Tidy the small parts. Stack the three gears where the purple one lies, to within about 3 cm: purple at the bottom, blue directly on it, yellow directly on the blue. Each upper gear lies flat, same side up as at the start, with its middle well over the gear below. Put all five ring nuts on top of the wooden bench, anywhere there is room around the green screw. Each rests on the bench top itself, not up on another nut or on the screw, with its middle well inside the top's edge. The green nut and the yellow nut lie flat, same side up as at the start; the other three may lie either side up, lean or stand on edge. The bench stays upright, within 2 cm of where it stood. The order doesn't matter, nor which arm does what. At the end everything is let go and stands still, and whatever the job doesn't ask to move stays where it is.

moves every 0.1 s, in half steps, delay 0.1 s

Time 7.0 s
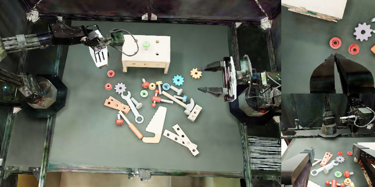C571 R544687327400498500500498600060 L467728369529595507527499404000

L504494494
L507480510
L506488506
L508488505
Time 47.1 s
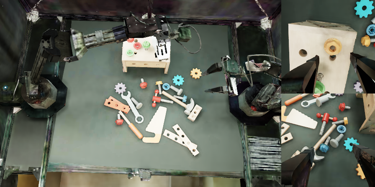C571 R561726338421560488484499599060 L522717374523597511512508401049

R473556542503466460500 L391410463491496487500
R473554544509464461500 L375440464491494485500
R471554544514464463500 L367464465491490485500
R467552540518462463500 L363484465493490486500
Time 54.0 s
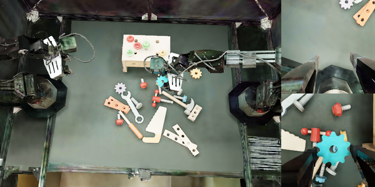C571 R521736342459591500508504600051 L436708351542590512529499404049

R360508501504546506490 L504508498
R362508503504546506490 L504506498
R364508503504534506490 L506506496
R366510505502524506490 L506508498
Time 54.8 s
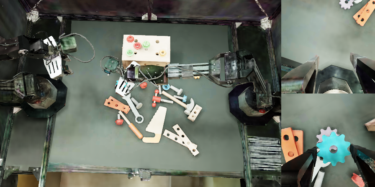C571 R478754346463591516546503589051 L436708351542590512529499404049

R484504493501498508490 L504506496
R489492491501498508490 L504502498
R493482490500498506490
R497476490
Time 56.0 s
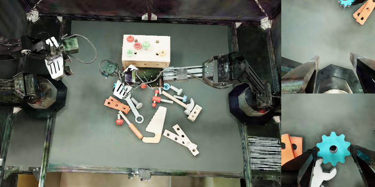C571 R476759345461591516545503589051 L436709351540591511529499404049

R496472496
R496472496
R496470496
R496470496
R498476498
R498480498
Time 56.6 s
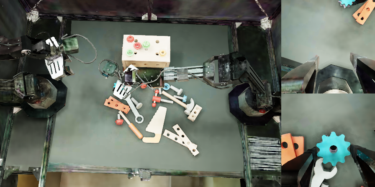C571 R476758345461591516545503589051 L436709351540591511529499404049

R498484500
R498482500
R498482500
R498480498
R498482498
R498484498
R498482498
R498482498
R498482498
R500488498
R500496498
R502502496
R502502496
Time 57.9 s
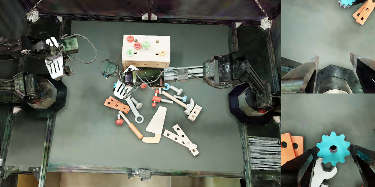C571 R476759345461590516545504589051 L436709351540591511529499404049

R500506496
R498508496
R498504498
R502506498
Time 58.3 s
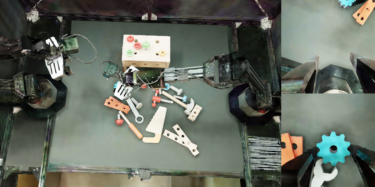C571 R476760345459590517545504589051 L436709351540591511529499404049

R502506498500500500514
R502504498500500500510
R502502498500500500508
R502504498
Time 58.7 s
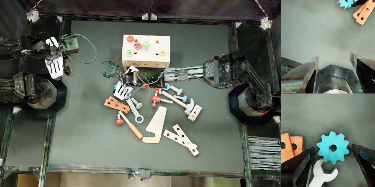C571 R476760345459590517545504589058 L436709351540591511529499404049

hold
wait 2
R502470498
R502438498
R529408486502490504500
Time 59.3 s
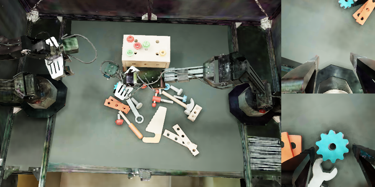C571 R478760345462591517546503589059 L436709351540591511529499404049

R550386475505480510500
R584404460505464516481
R605432453505452518481
R618456462503448518489
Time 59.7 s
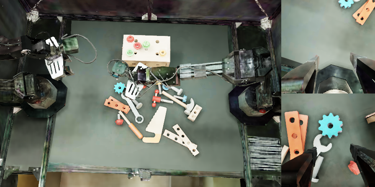C571 R488745340455588513531502595047 L436709351540591511529499404049

R626466472501448518500
R630486491497450520500
R633500509495452520500
R632518529491470515500
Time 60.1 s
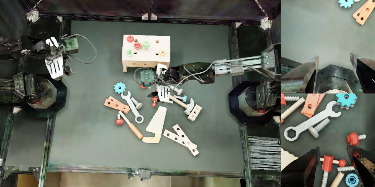C571 R514740334443582493486499599041 L436709351540591511529499404049

R631532537489484509500
R599556544490498505500
R569570550490506501500
R532566536492508499500
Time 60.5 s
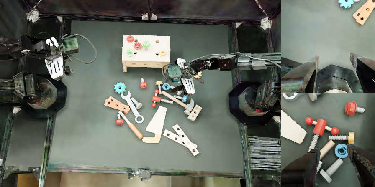C571 R532747342440579486476499597041 L436709351540591511529499404049

R511558521492508497500
R502540506494506496500
R504526502494504494500
R506518502496502494500
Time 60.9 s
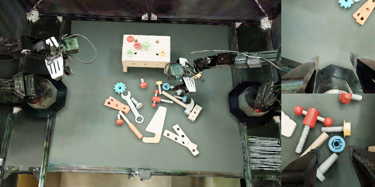C571 R533752344439578486478500598041 L436709351540591511529499404049

R506516502496502496500
R504514500
R506514502
R506514502
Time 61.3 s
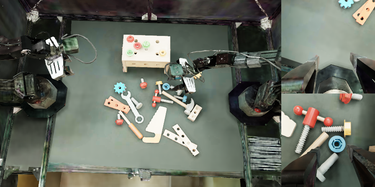C571 R533752344439578486478501598041 L436709351540591511529499404049

R506512502
R506514502
R506516500496502496500
R506516502498502496500
R508516501498502494500
R508516499496502494500
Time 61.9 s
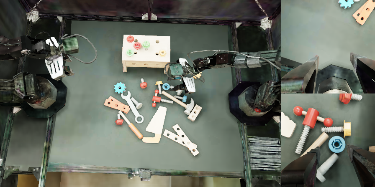C571 R533752344439578486478501598041 L436709351540591511529499404049

R508514499496502496500
R506514502
R506514502
R508516499498502494500
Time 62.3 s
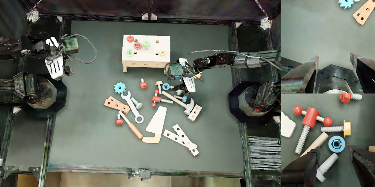C571 R533752344439578486479501598041 L436709351540591511529499404049

R506514500
R506512502
R506514498
R504510500
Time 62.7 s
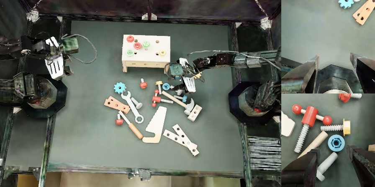C571 R533753344440579487479501598041 L436709351540591511529499404049

R504512498
R504512498
R504512498
R504512498
R500528500494500496500
R494540504494500496500
R492548507494502496500
R489548511494504498500
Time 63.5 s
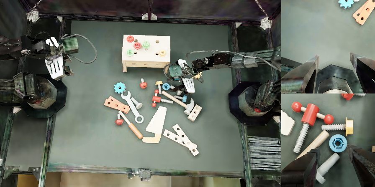C571 R533757344441579484477502597041 L436709351540591511529499404049

R489542511494506498500
R489532511496506500500
R491524511
R496526504
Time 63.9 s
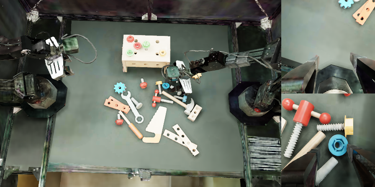C571 R531762346440579485478502598041 L436709351540591511529499404049

R498524502496502496500
R498520504
R496512502498502498460
R498512502498502498460
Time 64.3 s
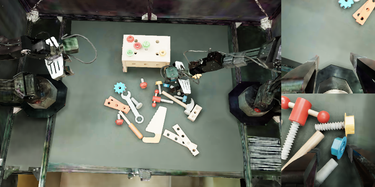C571 R531764346441579485479503598027 L436709351540591511529499404049

R500512502498500498472
R502512500498500498488
R502512500498500498488
R502512502498502498488
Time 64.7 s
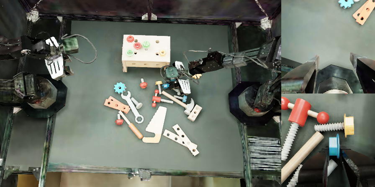C571 R531764346440579485479503598012 L437709351540591511529499404049

R502512502
R502510500
R504514500
R502510500
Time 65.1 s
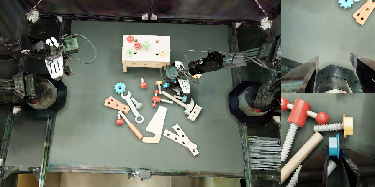C571 R531764346440579485480503598012 L437709351540591511529499404049

R502510500
R502510500
R504512500
R502510500
R502510500
R504512500
R502512500
R504512500
R502510500
R502510500
R504512500
R502510500
R502510500
R504512500
R504512500
R502512500
R502510500
R504512500
R504512500
R504512500
R504512500
R508486497
R512458493498498496490
R518426499500504494490
R516440503502504494490
R521424513505508490490
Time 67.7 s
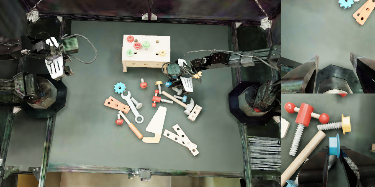C571 R533756346442580486484505599012 L437709351540591511529499404049

R528412522505522480490
R532398532508532471490
R529398544508536467490
R526402552508538467490
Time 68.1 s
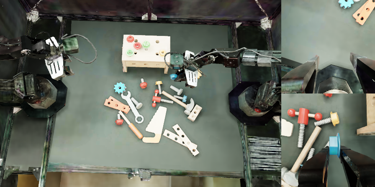C571 R539738350453588497506507600012 L437709351540591511529499404049

R508410564504540470490
R495418571500542470490
R477438580496544470490
R466452592492546472490
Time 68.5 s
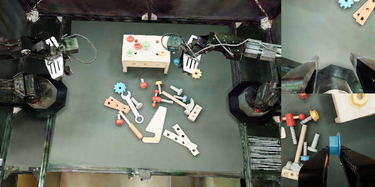C571 R540724358467594506530504595012 L437709351540591511529499404049

R454472597488548473490
R451490601486548473490
R450514595486544477490
R454530587487538479490
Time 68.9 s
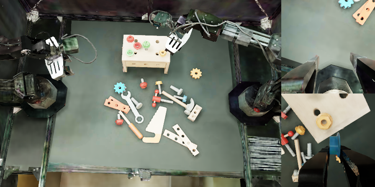C571 R531720376487599506559503581012 L437709351540591511529499404049

R466544562489526487490
R479552543493518490490
R488550525498510496490
R493548514
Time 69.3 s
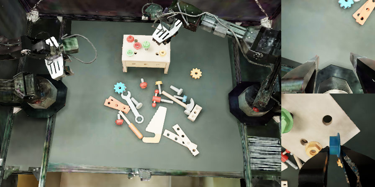C571 R526728383495600502569502572012 L437709351540591511529499404049

R497542508
R504542506
R504528506
R504518504
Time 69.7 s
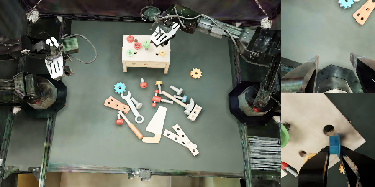C571 R525732384493600503569502572012 L437709351540591511529499404049

R506518504
R508518503
R506518504
R508516503
R506516504
R508518503
R506518504498502496520
R506516504498502498520
R506518504496502496516
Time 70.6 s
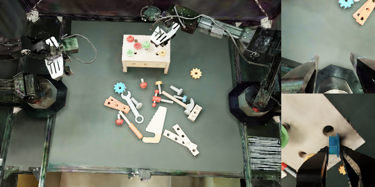C571 R526732385493600504569502572027 L437709351540591511529499404049

R504516498
R504516498
R504516498
R504516498
R504516498
R502516496
R502516498
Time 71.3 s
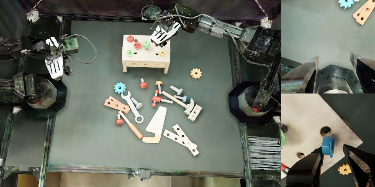C571 R526732385493600504570502572030 L437709351540591511529499404049

R502516498
R502516498
R502516498
R502516498
R502516498
R502516498
R504476494498500500500
R506438494500500502500
R535430484504492506500
R563430478509484511500
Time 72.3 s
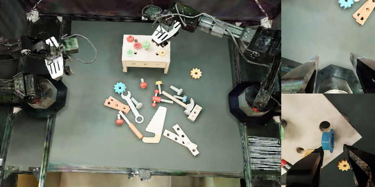C571 R528727383494600503569502572030 L437709351540591511529499404049

R590484466511474515529
R606534463511470515529
R608568459511468517518
R603582455509468517500
